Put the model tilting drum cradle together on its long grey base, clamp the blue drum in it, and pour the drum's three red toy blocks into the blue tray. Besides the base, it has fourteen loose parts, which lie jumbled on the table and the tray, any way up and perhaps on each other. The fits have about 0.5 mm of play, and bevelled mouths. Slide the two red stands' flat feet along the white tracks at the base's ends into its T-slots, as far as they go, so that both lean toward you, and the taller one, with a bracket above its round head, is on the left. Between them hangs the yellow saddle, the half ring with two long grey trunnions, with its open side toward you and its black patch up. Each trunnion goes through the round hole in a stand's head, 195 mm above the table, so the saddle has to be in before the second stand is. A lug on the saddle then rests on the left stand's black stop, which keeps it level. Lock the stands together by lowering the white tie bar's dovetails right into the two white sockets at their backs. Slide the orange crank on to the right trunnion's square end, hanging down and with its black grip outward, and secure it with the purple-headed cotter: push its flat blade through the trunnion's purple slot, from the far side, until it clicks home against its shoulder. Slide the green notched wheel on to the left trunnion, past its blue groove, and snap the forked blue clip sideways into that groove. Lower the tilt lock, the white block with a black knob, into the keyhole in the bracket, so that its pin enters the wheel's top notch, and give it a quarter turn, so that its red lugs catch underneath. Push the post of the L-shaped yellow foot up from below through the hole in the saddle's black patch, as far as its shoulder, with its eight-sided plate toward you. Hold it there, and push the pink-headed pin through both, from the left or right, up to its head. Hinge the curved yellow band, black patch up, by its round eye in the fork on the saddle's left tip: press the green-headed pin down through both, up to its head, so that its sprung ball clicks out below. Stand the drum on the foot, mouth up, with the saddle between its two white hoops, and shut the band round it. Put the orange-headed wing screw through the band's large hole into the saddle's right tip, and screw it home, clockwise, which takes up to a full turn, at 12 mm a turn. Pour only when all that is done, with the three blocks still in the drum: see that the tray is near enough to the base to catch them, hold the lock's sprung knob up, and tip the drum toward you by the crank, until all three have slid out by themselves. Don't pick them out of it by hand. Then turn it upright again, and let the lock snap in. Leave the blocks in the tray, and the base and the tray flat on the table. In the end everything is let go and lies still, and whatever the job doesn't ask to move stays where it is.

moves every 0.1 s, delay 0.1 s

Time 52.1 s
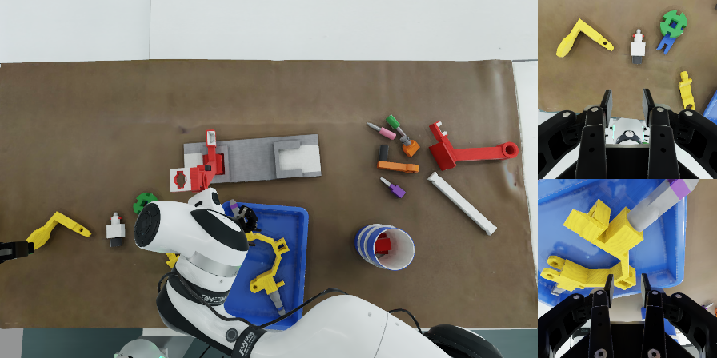C583 R493689235543589488537495593036e563605184 L383639233501600499599499514036e400577115

R501512501502497500500 L494494496500505501500
R502510502502497500500 L495495496500504500500
R502507502502497500500 L495496497500504500500
R502505503502497500500 L495496497501503500500
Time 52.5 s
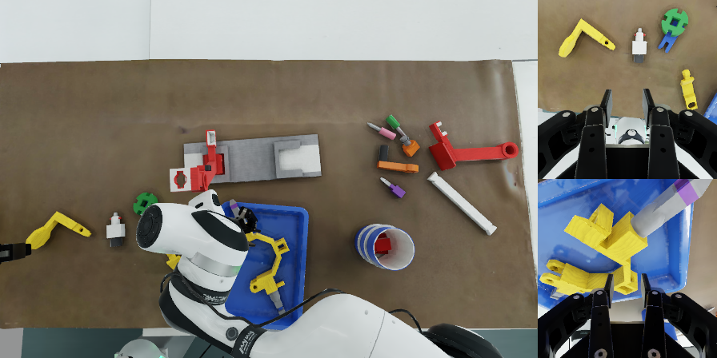C583 R492692235543590488537495593036e563605184 L382638232501600499599499512036e400577114

R502504502502497499500 L495496497501503501500
R502504502502497499500 L496497497
R502504502502497499500 L498497498
R501503501
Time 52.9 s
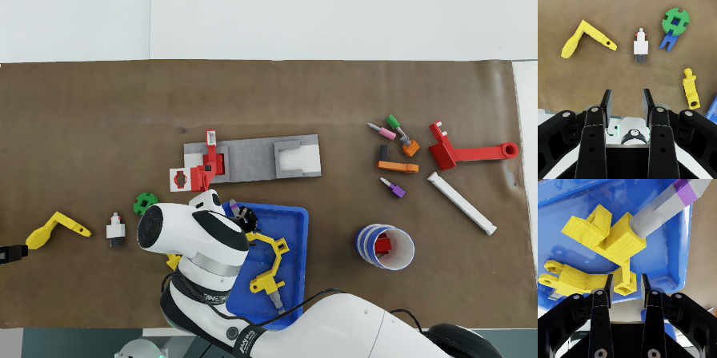C583 R493692235543590489536494593036e563605184 L381638232500600500599500510036e400578114

R501502500
hold
hold
R501498500
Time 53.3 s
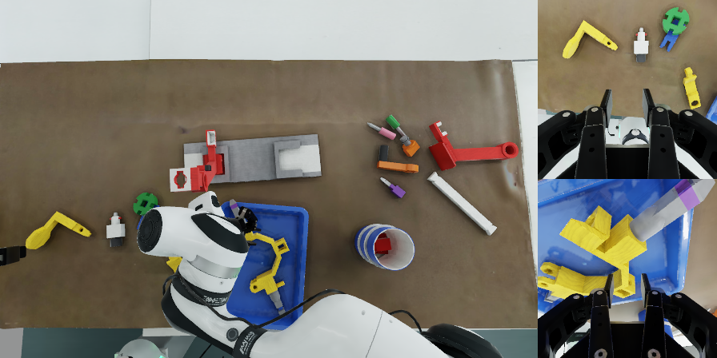C583 R493693235544589490534493594036e563605184 L381637232500600500600500510036e400578113

R501498500
R501498500
R501498500
R501498500
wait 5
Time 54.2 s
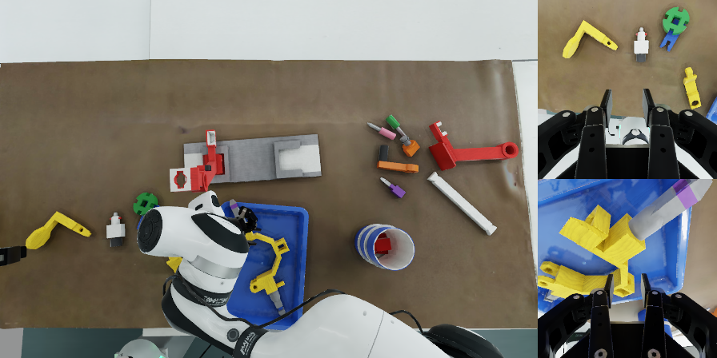C583 R493693236544590491534493594036e563605184 L381637231500600500600500510036e400578113

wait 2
R502503499
R503506498
R505509498
R505510497
R506511497
R505510497
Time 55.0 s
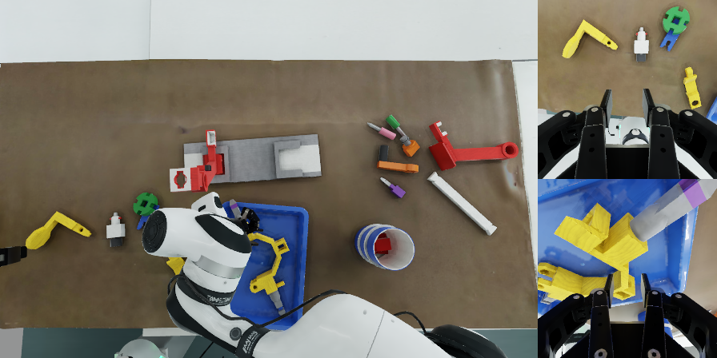C583 R494695235544589490534494594036e564604184 L381637231500600500600500510036e400578113

R505510498
R505510498
R505510498
R505510498
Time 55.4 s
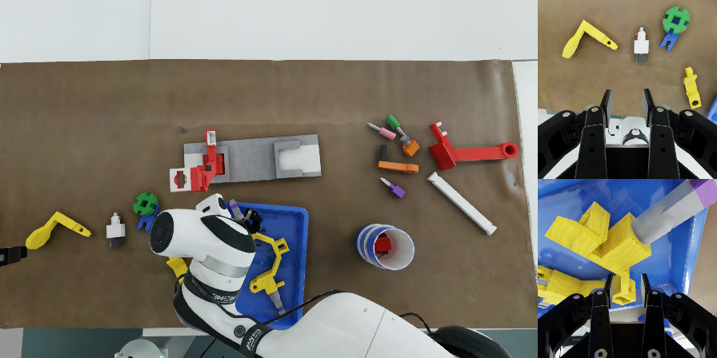C583 R496699235544589490533494594036e565603184 L381637231500600500600500510036e400578113

R505510498
R505510498
R504509499
R503508499
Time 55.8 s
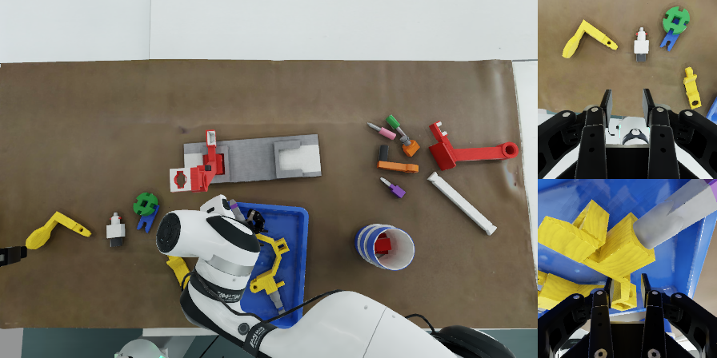C583 R497702234544589490533494594036e565603184 L381637231500600500600500510036e400578113

R502505500
R502504500
hold
hold
